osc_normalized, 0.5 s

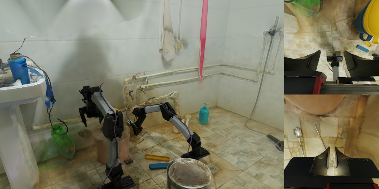R 496 -61 87, 5 55 -83, 99 11 13, 17. L 274 353 402, 46 -1 -89, 0 -100 1, 87. Camera -817 584 958, 83 -45 -32, -48 -88 0

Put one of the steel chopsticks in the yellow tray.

[-0.011, -0.007, -0.003, 0.004, 0.014, -0.001, 0.58, 0.000, 0.000, 0.000, 0.000, 0.000, 0.000, -1.00]
